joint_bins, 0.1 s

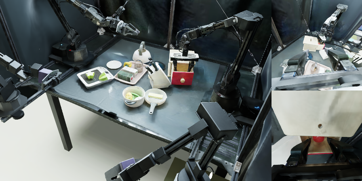R joints -23 -5 39 0 55 43, 106 -207 71, 1 0 -100, 41 -91 0, 56. L joints 18 -23 58 3 -25 -18, 117 90 241, 27 -95 -18, -91 -31 28, 59. Camera -948 -481 799, 68 37 -63, 48 -88 0

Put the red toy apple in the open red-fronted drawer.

128 128 128 128 128 128 255 128 128 128 128 128 128 255
